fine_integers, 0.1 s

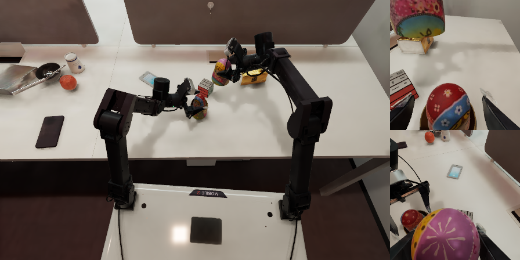R 495 -36 221, 26 82 -52, 95 -31 0, 64. L 416 48 105, 31 -91 -27, -95 -32 0, 87. Camera -187 45 866, 51 2 -86, 6 -100 1
49496,-3640,22102,-18779,-13633,-10581,6393,41627,4837,10462,16807,-12017,12640,8674

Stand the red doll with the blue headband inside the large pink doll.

49324,-3432,22192,-18777,-13715,-10592,5174,41614,4875,10256,16872,-11953,12539,8777
